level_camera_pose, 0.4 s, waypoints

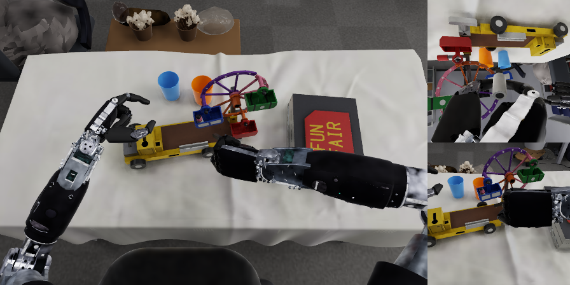R 25 604 263, -39 56 73, -91 -10 -41, 9, tips 28 26 141, 16 57 138, 2 26 75, -14 30 76, -32 34 79. L -144 550 325, 94 11 32, -30 -18 94, 40, tips -16 17 142, -5 80 137, 6 33 70, 22 35 69, 39 39 69. Camera 772, 0 91 42, 100 0 0
R506651316461556573409490459009t500500500i500500500m500500500r500500500l500500500 L464638331594511532470482594040t500500500i500500500m500500500r500500500l500500500

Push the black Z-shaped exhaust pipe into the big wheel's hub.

R509652315460552576409488460000 L469636334595513530472485595032t500502500i500498500
